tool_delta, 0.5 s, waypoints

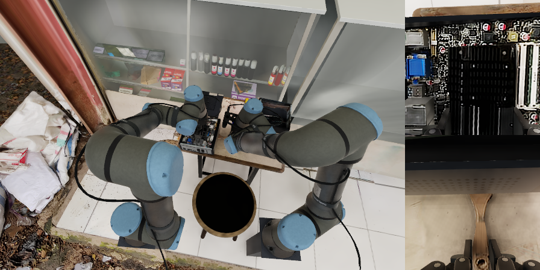R 150 1058 617, -25 97 6, 25 0 97, 21. L 4 981 614, 12 99 6, 28 -10 96, 65. Camera 1076, 0 86 52, 100 0 0

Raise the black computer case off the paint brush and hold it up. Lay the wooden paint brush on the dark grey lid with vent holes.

R500500500500500500479 L499503495499500500459
